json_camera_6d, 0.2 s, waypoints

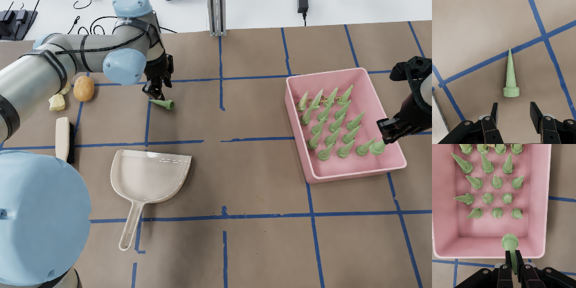R 406 -14 648, 5 42 91, 99 -13 1, 10. L -158 -163 855, 5 42 91, 39 -85 36, 48. Camera 797, -5 -41 -91
{"right": {"position": [0.406, -0.014, 0.648], "rotation": [-0.124, -0.900, 0.418, 0.991, -0.131, 0.011], "gripper": 0.010}, "left": {"position": [-0.158, -0.163, 0.855], "rotation": [-0.920, -0.333, 0.207, 0.388, -0.847, 0.364], "gripper": 0.048}}

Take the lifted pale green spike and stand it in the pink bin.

{"right": {"position": [0.406, -0.014, 0.648], "rotation": [-0.122, -0.900, 0.418, 0.991, -0.131, 0.009], "gripper": 0.000}, "left": {"position": [-0.158, -0.162, 0.857], "rotation": [-0.929, -0.319, 0.190, 0.369, -0.850, 0.375], "gripper": 0.048}}
